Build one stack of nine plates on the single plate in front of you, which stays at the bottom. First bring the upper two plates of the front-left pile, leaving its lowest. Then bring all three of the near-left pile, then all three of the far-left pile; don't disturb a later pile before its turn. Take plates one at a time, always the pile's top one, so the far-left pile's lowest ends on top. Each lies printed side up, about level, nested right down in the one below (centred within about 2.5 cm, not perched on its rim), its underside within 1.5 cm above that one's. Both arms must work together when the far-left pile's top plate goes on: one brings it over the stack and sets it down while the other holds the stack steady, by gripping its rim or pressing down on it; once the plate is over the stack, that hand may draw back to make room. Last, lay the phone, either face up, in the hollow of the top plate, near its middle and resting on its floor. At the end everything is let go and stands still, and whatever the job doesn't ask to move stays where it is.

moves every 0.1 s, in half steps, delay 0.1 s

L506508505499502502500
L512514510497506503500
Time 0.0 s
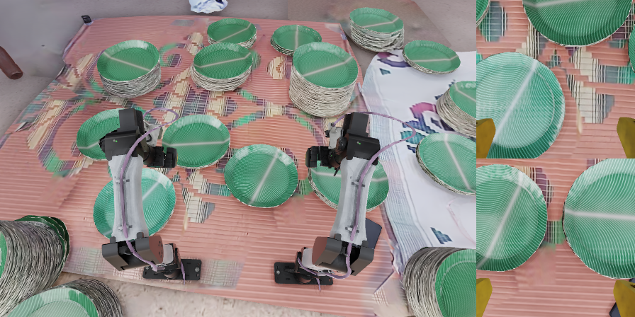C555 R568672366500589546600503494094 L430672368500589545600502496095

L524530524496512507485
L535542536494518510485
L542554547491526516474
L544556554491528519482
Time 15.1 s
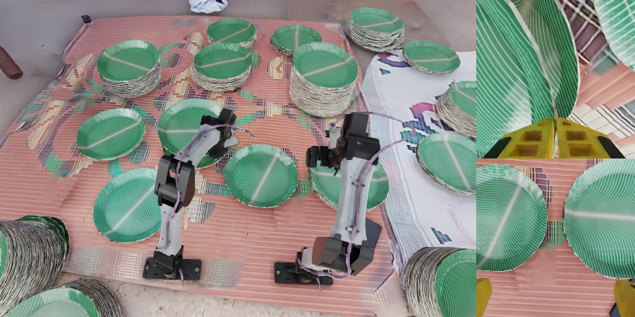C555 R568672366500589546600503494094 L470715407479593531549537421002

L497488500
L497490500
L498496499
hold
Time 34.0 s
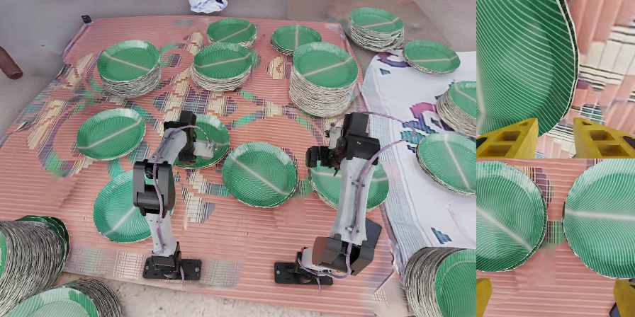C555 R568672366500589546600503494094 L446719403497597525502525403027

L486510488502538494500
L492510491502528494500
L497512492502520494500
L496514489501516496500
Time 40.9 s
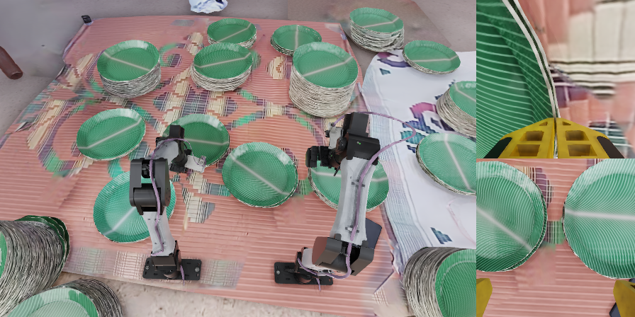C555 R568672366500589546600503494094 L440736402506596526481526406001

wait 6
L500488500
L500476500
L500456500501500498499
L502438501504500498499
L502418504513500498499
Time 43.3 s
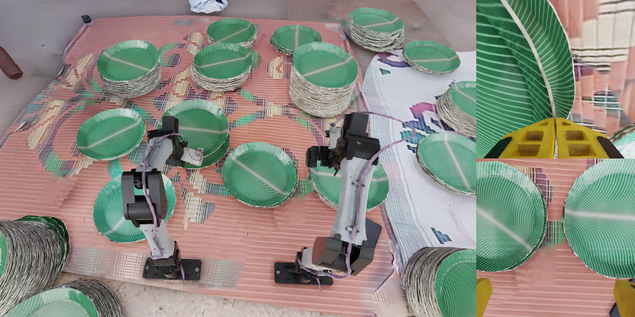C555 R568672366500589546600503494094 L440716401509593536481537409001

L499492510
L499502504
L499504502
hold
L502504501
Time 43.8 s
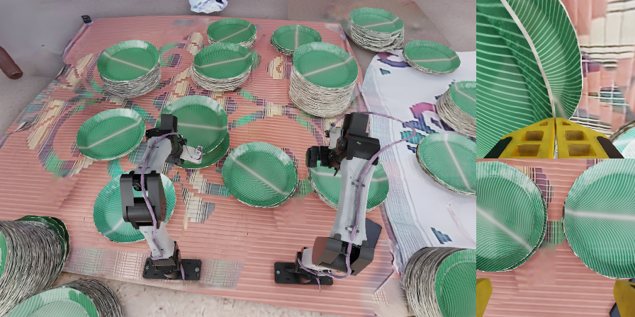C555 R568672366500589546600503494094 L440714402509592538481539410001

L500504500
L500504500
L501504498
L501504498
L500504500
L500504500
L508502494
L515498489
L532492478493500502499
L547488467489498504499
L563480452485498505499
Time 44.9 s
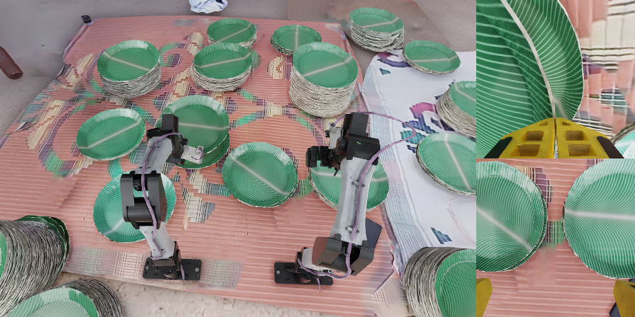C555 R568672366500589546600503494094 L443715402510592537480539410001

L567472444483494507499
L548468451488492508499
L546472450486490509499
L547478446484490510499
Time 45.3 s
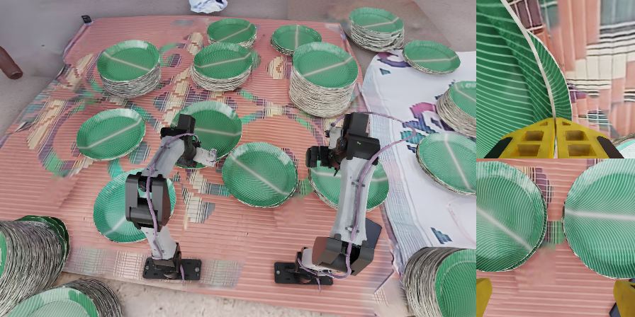C555 R568672366500589546600503494094 L456712395509595530477531408001

L557480441482490511499
L542484452486492509499
L538490451491490508499
L540494448493488508499
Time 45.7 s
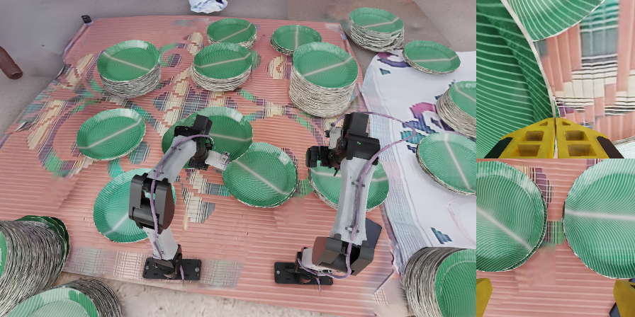C555 R568672366500589546600503494094 L466710389508597524475525406001

L553492442496488507499
L545494449496492507499
L540498448496490507499
L539502446496488507499
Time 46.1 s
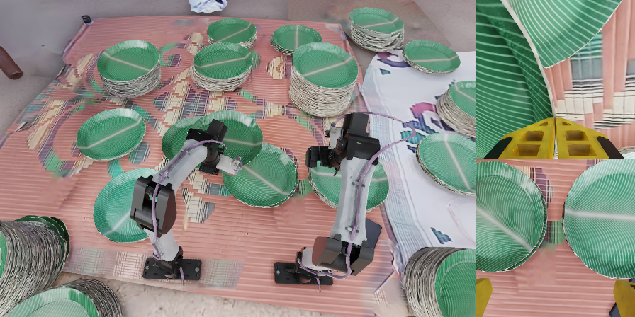C555 R568672366500589546600503494094 L476709383507597523475525406001

L548502441498488506499
L539500449498492506499
L536498452499490507499
L538498451499488507499
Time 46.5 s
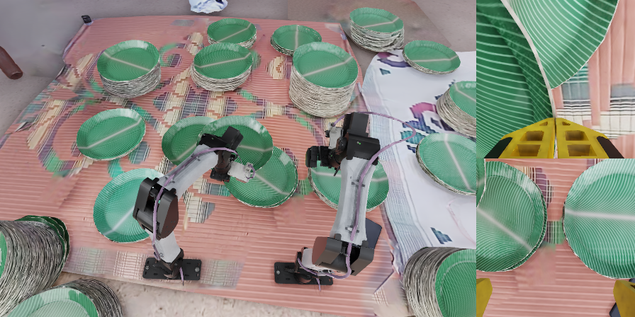C555 R568672366500589546600503494094 L486709376507597523475524406001

L549498447502488507499
L539498455500490506499
L538498459502490507499
L541500462502488507499
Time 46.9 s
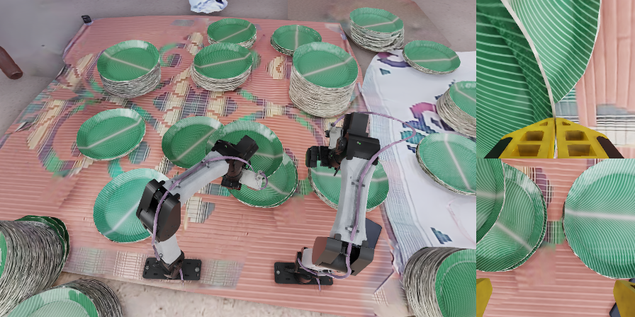C555 R568672366500589546600503494094 L496710368508597522475523406001

L555500458502490507499
L544504467502490507499
L537524469501490508499
L536540470502488510499
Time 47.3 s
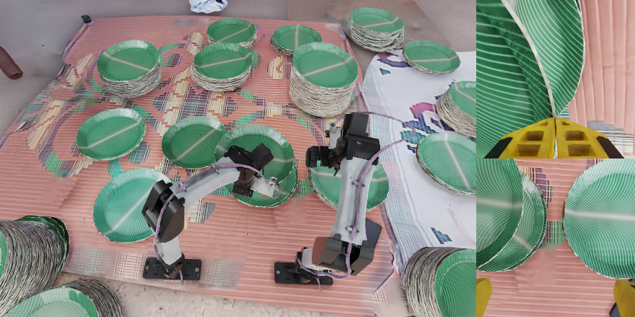C555 R568672366500589546600503494094 L505709362509597523474524407001

L542550470502490510499
L539568473503492508499
L524574484502490507499
L508574494503490508499
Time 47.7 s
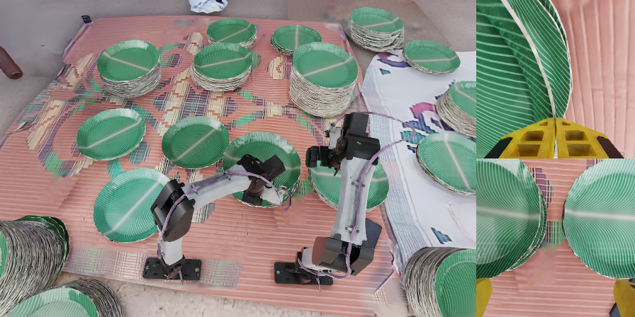C555 R568672366500589546600503494094 L513715356507597522474523406001

L503564503505490507499
L499554504506492505499
L499546504506494505499
L497542503506496505499
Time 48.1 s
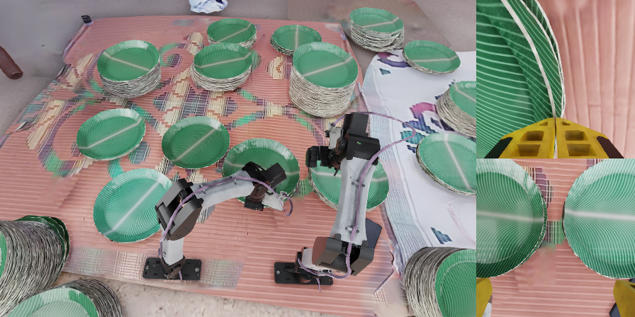C555 R568672366500589546600503494094 L514723356506597522477523405001

L496538502505496507499
L493536502503496508499
L492534501503496508499
L490536499505496510499
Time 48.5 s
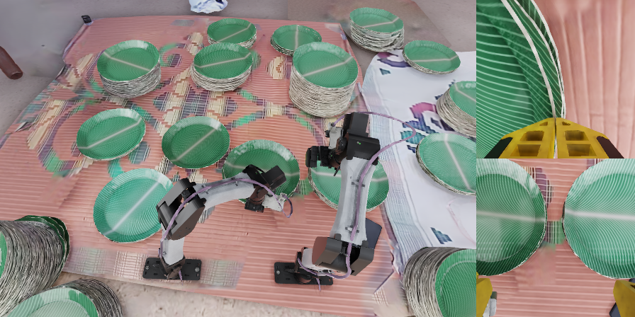C555 R568672366500589546600503494094 L515727356508597523477524406001

L487538499505496510499
L487532499505496510499
L489524501503496508499
L489518501502496510499
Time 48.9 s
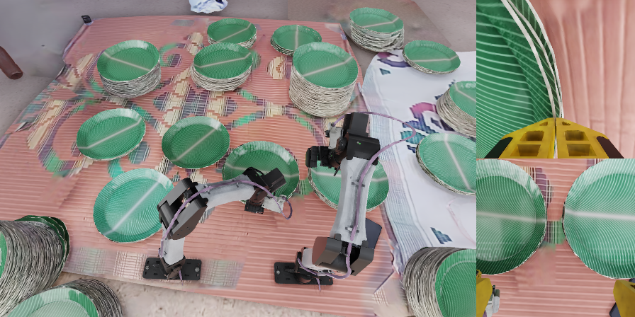C555 R568672366500589546600503494094 L515729356508597523477524406001

L487518499502496510499
L487518499502496510499
L487516499502496510499
L489514498502496510499
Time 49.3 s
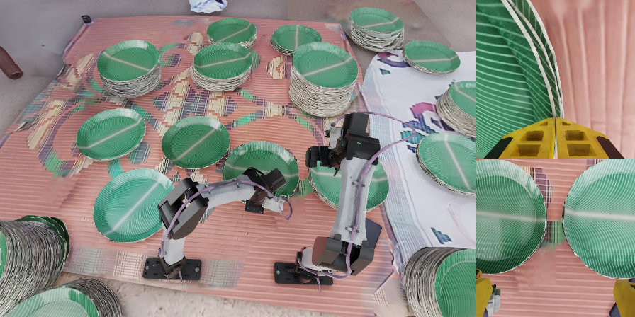C555 R568672366500589546600503494094 L514730356507597524478525406001

L490512496502498507499
L491506498
L493504499
hold
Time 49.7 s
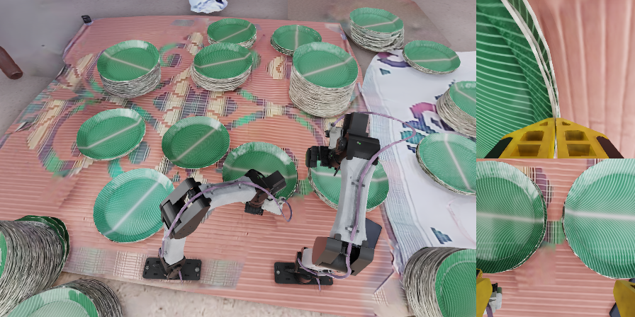C555 R568672366500589546600503494094 L513732356503597525478525406001

hold
hold
L500498500498500499527
L498498499498500499527
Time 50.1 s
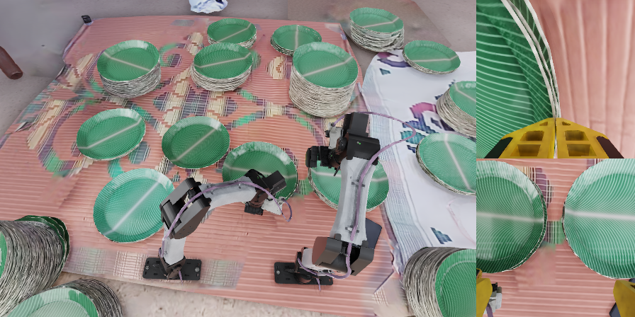C555 R568672366500589546600503494094 L513732356503597525478525406009

L498498499498500499519
L500496497
L500482494
L499468492
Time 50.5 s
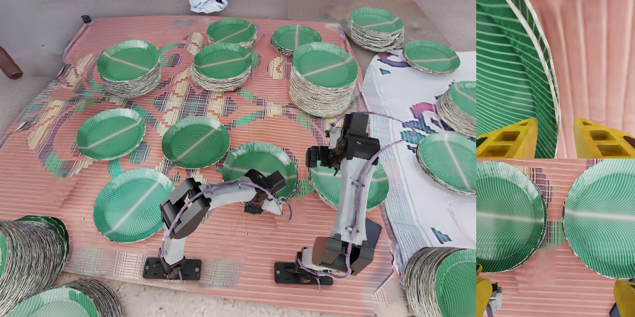C555 R568672366500589546600503494094 L513732356503597525478525406028

L501438490500492500500
L504408493503484497500
L476396487505472494500
L436402482504462495500
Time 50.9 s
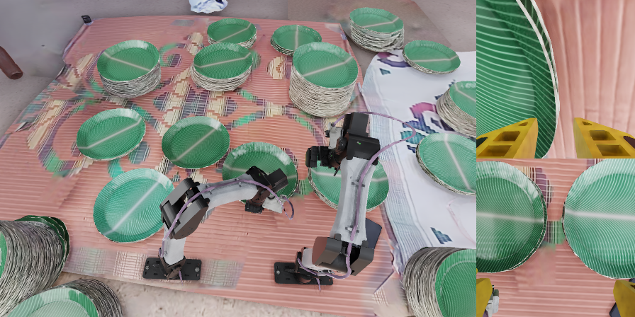C555 R568672366500589546600503494094 L514724355502597525483525405028

L402432476501458498500
L393460474500458500500
L395486478500460503500
L402492481500460503500
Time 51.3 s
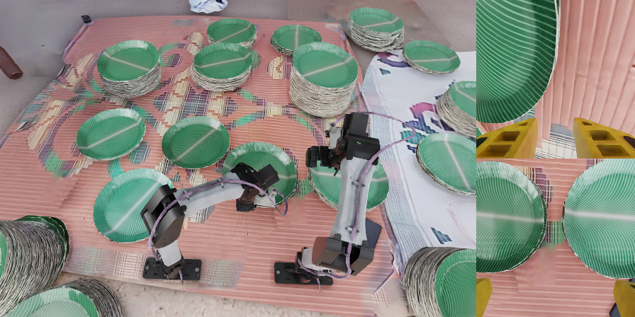C555 R568672366500589546600503494094 L499716351497597525502525403028

L407490485503458500500
L417486489504462498500
L416486493505462497500
L415488495504460498500
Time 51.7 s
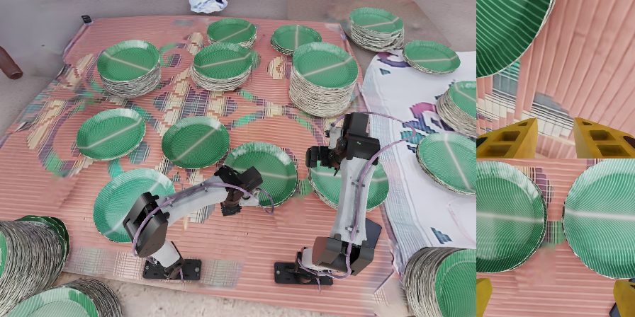C555 R568672366500589546600503494094 L487716349493597524518525405028

L420490497504464498500
L416490502503464500500
L415492506503462500500
L420492507503466500500
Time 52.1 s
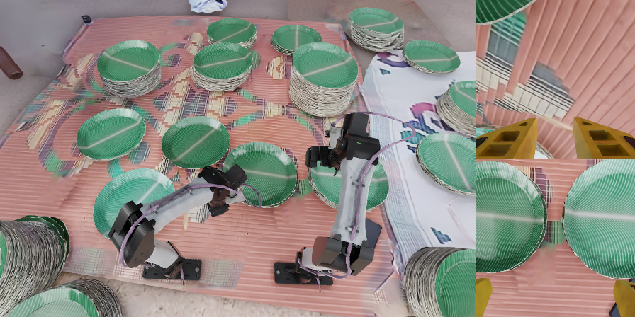C555 R568672366500589546600503494094 L475716349489597523536525410028

L418492503504466501500
L415492500504468501500
L418492500504468501500
L416492493504468501500
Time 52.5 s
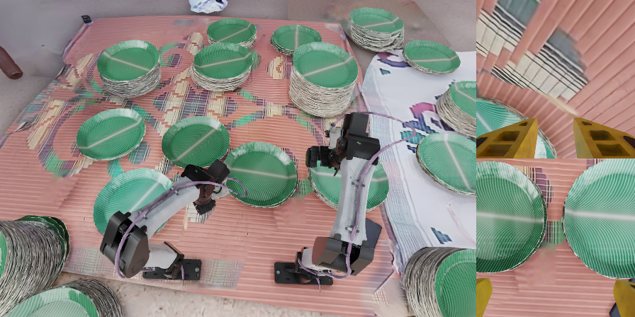C555 R568672366500589546600503494094 L460716350484597521556526421028

L415494485502470501500
L415494479502472501500
L418494466502474501500
L423498454500476503500
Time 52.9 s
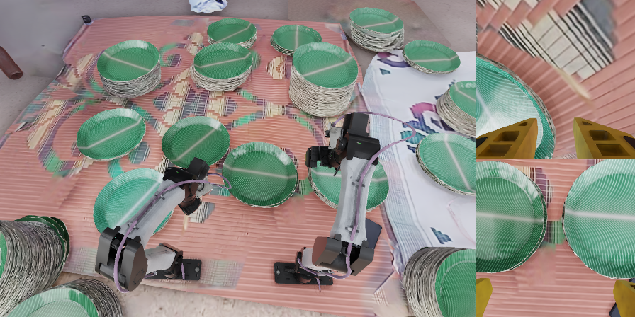C555 R568672366500589546600503494094 L446715348481596519570527434028

L427498447500478503500
L448498460499486502500
L457510468499492502500
L464520474499498502500
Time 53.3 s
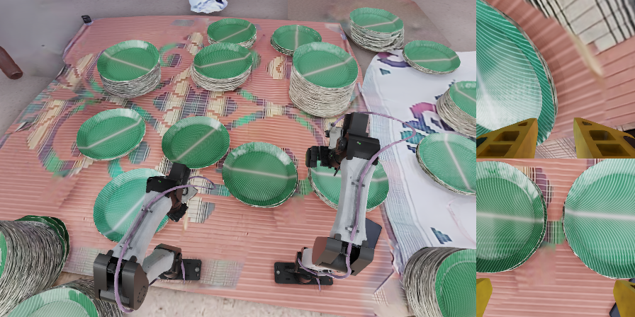C555 R568672366500589546600503494094 L437715341479596517578527443028

L466526475499498502500
L473518485
L483510496506502500500
L489512501506504500500
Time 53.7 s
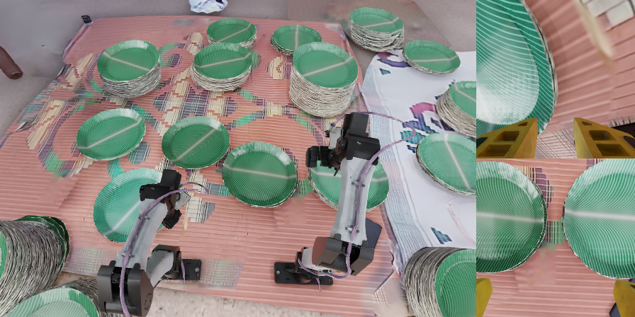C555 R568672366500589546600503494094 L431720336477596513580526446028

L493512505506504500500
L492514506504504498500
L493512508504504498500
L493512508507504498500
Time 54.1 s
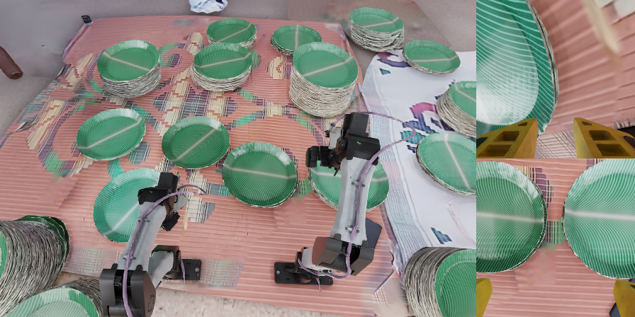C555 R568672366500589546600503494094 L429722335476596512580527446028

L496512507507506498500
L496508507507506498500
L499502510505506497500
L502498510504504498500
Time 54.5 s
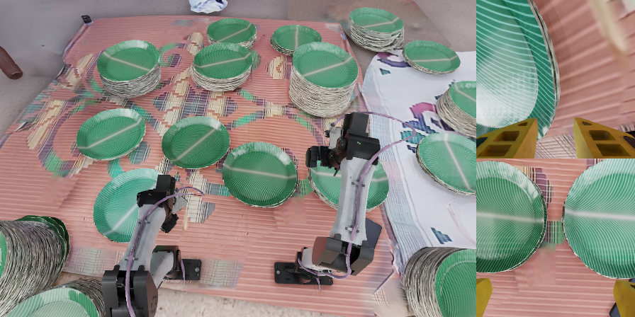C555 R568672366500589546600503494094 L428724335476596513579527446028

L503498508504504498500
L503498508
L502498507
L503498505
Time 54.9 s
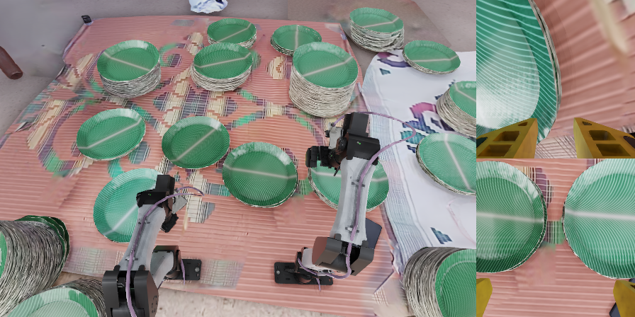C555 R568672366500589546600503494094 L428724336476596513579527445028

L502498504
hold
hold
hold
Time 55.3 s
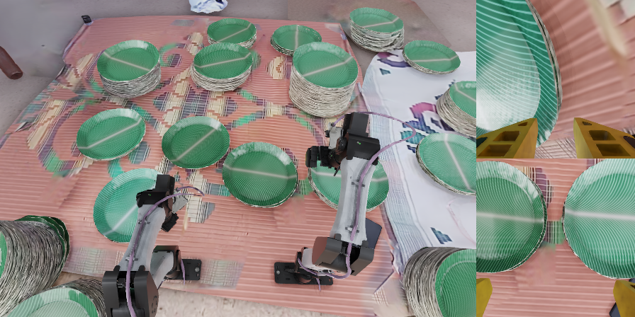C555 R568672366500589546600503494094 L429724336477596515579527444028

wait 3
L498514499
L496528499
L494538500
L493536505
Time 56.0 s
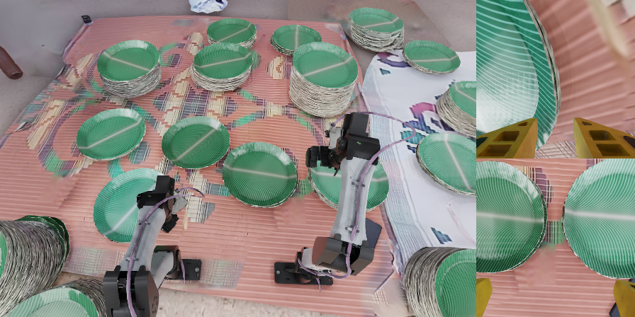C555 R568672366500589546600503494094 L428727336477596514579527445028

L494528510
L495524512503504500500
L496522507
L496522507
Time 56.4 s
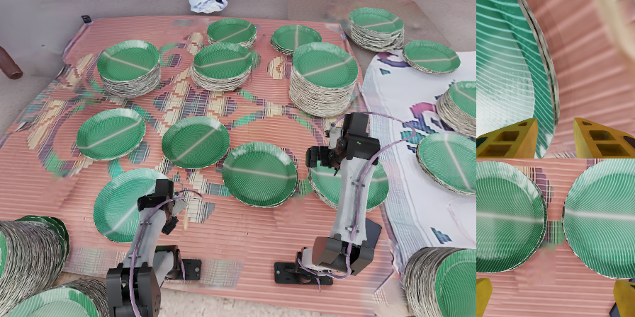C555 R568672366500589546600503494094 L427731336477596515579527445028

L498518506
L498514506
L499512504
L500512503
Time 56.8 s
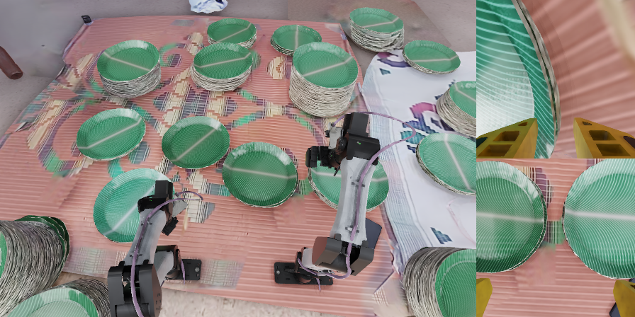C555 R568672366500589546600503494094 L427733337477596516578528444028

L499514502
L500512500
L500508500
L501506498
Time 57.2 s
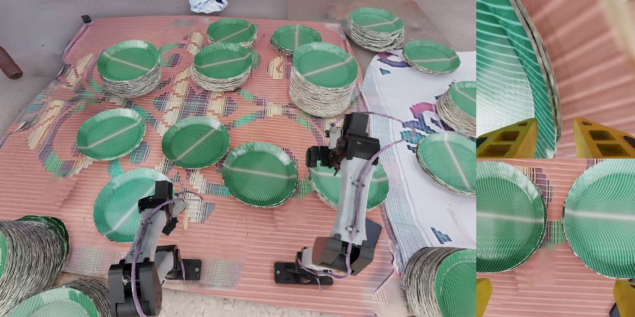C555 R568672366500589546600503494094 L426734337477596516578528444028

L501506498
L500506497
L500506497
L501504496
hold
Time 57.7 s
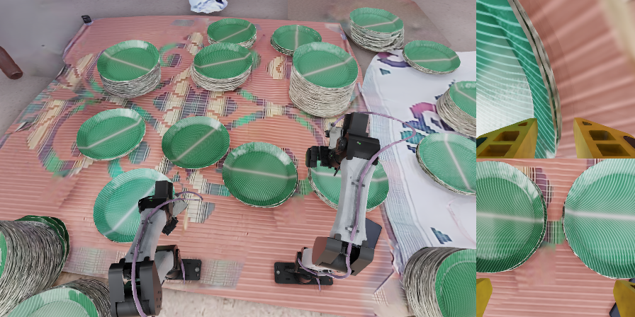C555 R568672366500589546600503494094 L426735337477596516578528444028

hold
hold
L501500498500500500472
L500500500500500500472
L500500500500500500490
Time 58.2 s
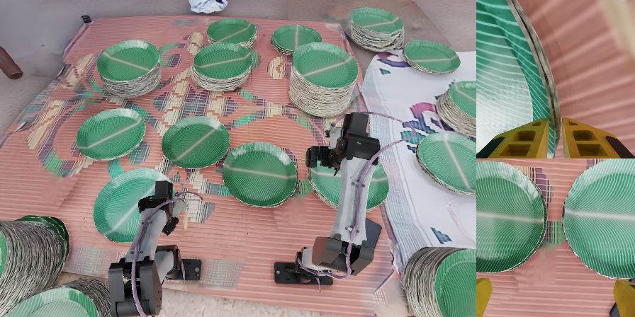C555 R568672366500589546600503494094 L426735337477596516578528444002

hold
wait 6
L501488498
L501476498
L501456498
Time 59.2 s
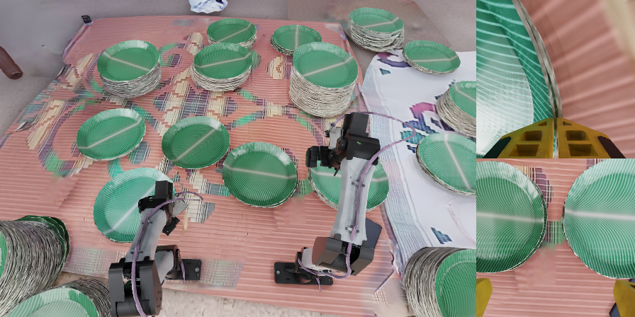C555 R568672366500589546600503494094 L426735337477596516578528444002

L502438501502500501498
L500420506506500508498
L499412504511498512498
L497418500512498516498
